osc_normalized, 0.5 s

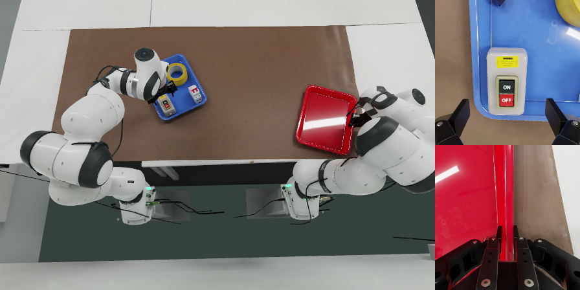R 288 -670 27, 7 21 -98, -32 -92 -22, 18. L 413 256 101, 0 1 -100, 47 -88 -1, 88. Camera -157 2 1181, 30 0 -96, -2 -100 -1

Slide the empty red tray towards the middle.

[0.097, 0.313, 0.015, 0.002, -0.001, 0.062, 1.00, 0.000, 0.000, 0.000, 0.000, 0.000, 0.000, -1.00]
